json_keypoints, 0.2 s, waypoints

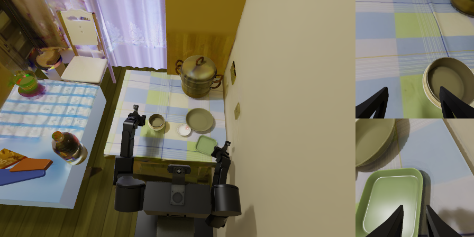R 416 -254 54, 79 9 -61, -18 -91 -37, 26. L 561 274 171, 78 -18 -60, -16 -98 8, 59. Camera -175 12 1317, 54 1 -84, 6 -100 3
{"right": {"points": [321.2, -264.9, 127.2, 420.0, -233.3, 62.8, 411.7, -274.6, 45.8]}, "left": {"points": [468.0, 295.7, 243.3, 554.9, 235.2, 174.3, 568.0, 313.3, 168.0]}}

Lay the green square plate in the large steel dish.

{"right": {"points": [320.6, -265.4, 125.0, 418.6, -233.5, 59.5, 410.4, -275.2, 42.8]}, "left": {"points": [467.8, 295.6, 243.3, 554.6, 234.5, 174.4, 567.9, 313.7, 168.0]}}
